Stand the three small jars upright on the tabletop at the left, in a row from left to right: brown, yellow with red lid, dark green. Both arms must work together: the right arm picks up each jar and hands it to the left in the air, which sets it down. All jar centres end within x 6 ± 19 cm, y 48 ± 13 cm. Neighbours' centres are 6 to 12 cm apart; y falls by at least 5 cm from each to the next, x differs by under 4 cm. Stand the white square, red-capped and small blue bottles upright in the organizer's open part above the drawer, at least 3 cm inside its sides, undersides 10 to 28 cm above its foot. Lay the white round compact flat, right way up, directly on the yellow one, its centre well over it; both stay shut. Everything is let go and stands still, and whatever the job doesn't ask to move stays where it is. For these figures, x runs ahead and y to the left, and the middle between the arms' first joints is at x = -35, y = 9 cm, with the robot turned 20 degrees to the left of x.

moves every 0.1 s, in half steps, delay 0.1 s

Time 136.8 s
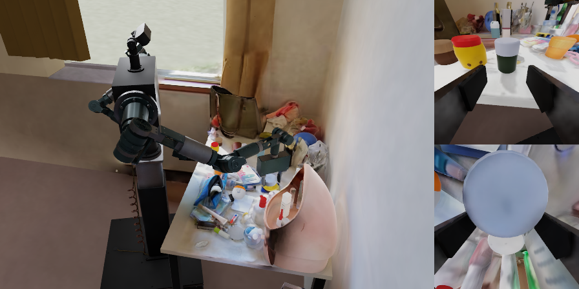C534 R566776572500600501594499533076e501698513 L478786646595527488487500401050e338718660

R512538514
R500530508
R499520502
R499506502
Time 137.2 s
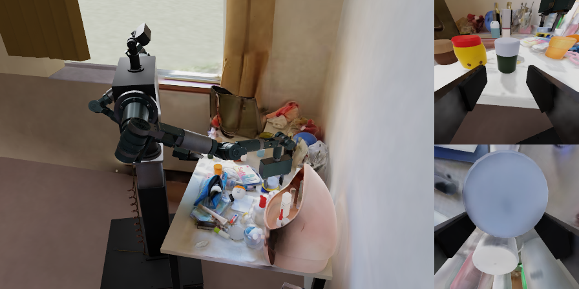C534 R567784572499600500595501531076e502691522 L478786646595527488487500401050e338718660

hold
hold
hold
hold
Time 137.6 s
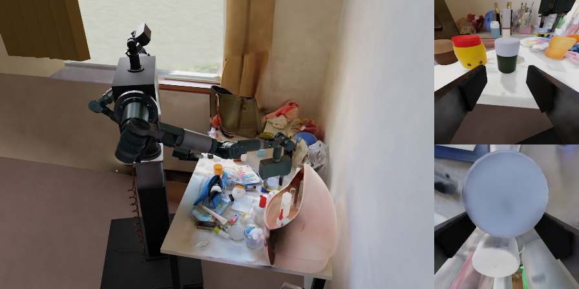C534 R568783573499600501595500531076e502691523 L478786646595527488487500401050e338718660

R500500500
R500502500
R500506500
R500506500
R500504500
R500504500
R500500500
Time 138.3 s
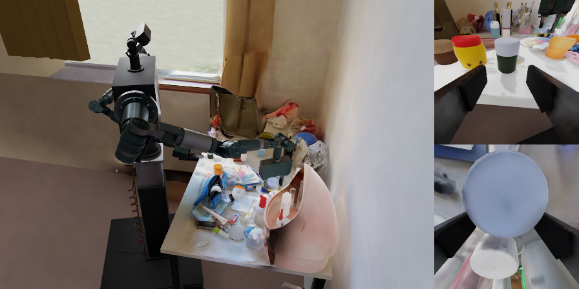C534 R568784573500600501595500531076e502690523 L478786646595527488487500401050e338718660

R500500500
hold
hold
R500500500500500500514
hold
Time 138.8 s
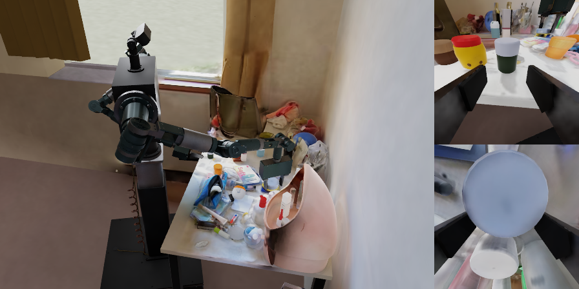C534 R568784573500600501595500531077e502690523 L478786646595527488487500401050e338718660

hold
hold
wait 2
R500482487
R501462475
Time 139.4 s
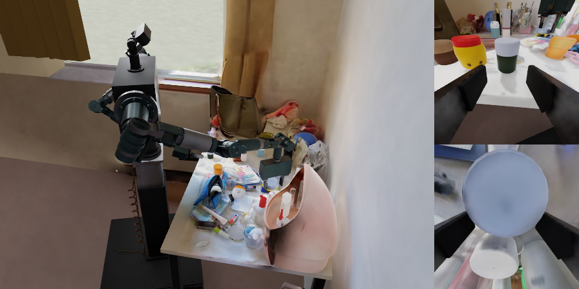C534 R568782573499600501595501531079e501693519 L478786646595527488487500401050e338718660

R468448473504498501500
R433438481508496502500
R401446475514496502500
R382450469521500507500
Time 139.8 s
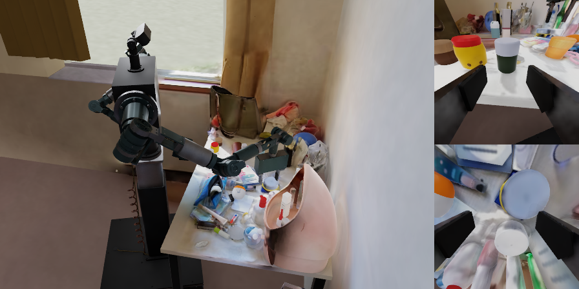C534 R555769569497600508595500533079e499706502 L478786646595527488487500401050e338718660

R375456465525502508500
R375460465525502508500
R388466469521500507500e439558427
R405470475519502506500e442548444
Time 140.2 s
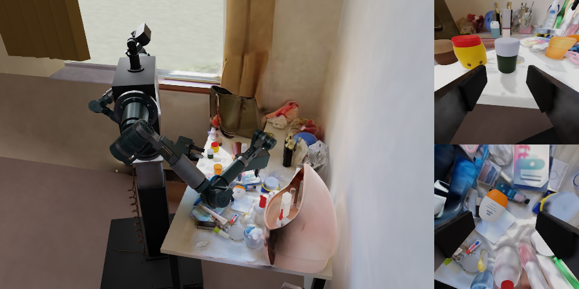C534 R532761564492597523595500532079e490718483 L478786646595527488487500401050e338718660

R429478484515502505500
R450486485510500503500
R475494492
R494500498
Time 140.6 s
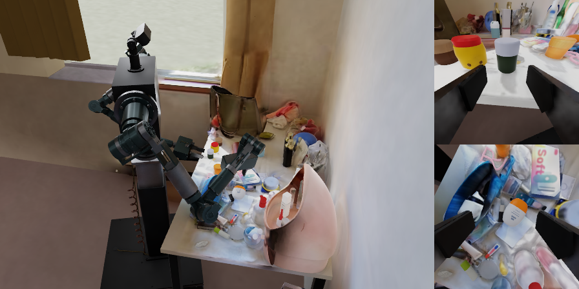C534 R517756560489594533595500532079e482725474 L478786646595527488487500401050e338718660

hold
hold
hold
hold
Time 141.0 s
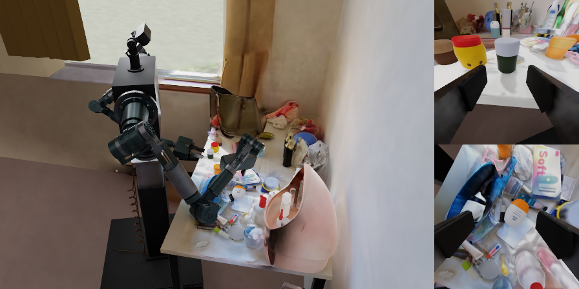C534 R517756560489594533595500532079e481725474 L478786646595527488487500401050e338718660

hold
hold
hold
hold
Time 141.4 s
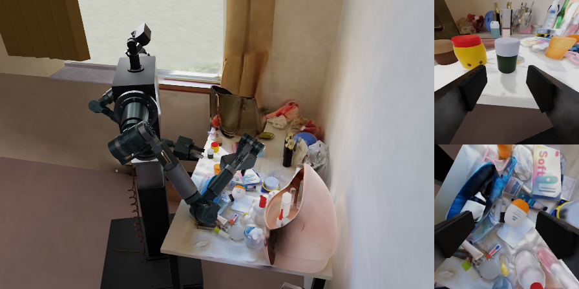C534 R517756560489594533595500532079e481725474 L478786646595527488487500401050e338718660

hold
hold
hold
hold
